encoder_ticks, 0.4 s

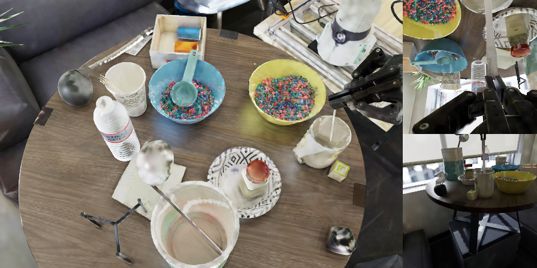R joints 37 -7 2 -114 -49 103 100, 522 195 223, 49 -54 -69, 73 68 -2, 8. Camera 892 263 679, -32 -34 -89, -73 68 0
2474,1964,2074,750,1494,3217,3184,8

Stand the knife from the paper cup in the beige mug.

2468,1977,2075,684,1465,3285,3250,0
